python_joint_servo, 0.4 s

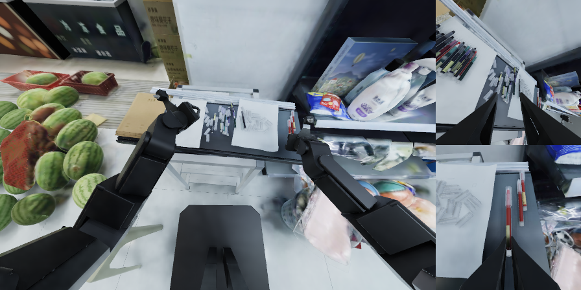R joints -3 35 27 -103 -34 -38 44, 531 -305 29, 69 -10 -72, -14 -99 -1, 8. L joints 13 -17 -27 117 59 51 -36, 566 116 154, 80 -35 -49, 11 -72 69, 39. Torso joints 27. Base. Camera 219 26 531, 48 0 -88, 1 -100 1
right.servo_j([-0.061, 0.613, 0.474, -1.794, -0.595, -0.658, 0.766])
right.gripper.move(0.008)
left.servo_j([0.229, -0.304, -0.470, 2.039, 1.034, 0.897, -0.620])
left.gripper.move(0.039)
torso.move(0.027)
base.move(0.000, 0.000, 0.000)

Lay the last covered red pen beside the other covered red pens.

right.servo_j([-0.090, 0.609, 0.488, -1.740, -0.606, -0.640, 0.796])
right.gripper.move(0.002)
left.gripper.move(0.040)
